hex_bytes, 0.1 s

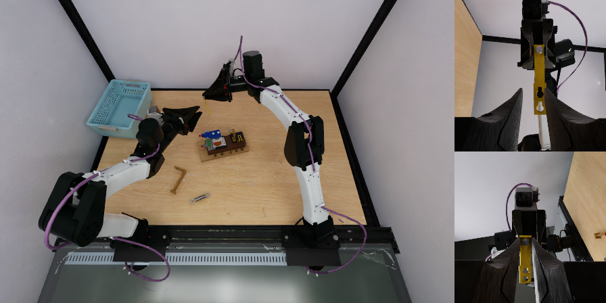R -73 567 567, -99 16 -1, 16 98 -7, 13. L -107 577 498, 48 -1 88, -13 -99 6, 25. Camera 849, 0 86 50, 100 0 0

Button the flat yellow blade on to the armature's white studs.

801803807800800800FFF800800800800800800B49
